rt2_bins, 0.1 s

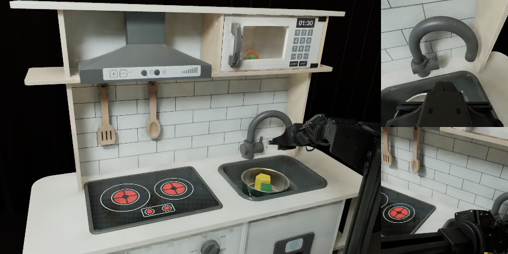R 367 -188 71, 80 -20 -56, -28 -96 -6, 0. Camera -210 351 410, 84 -40 -37, -42 -91 4

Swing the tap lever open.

0 132 129 131 126 121 132 255
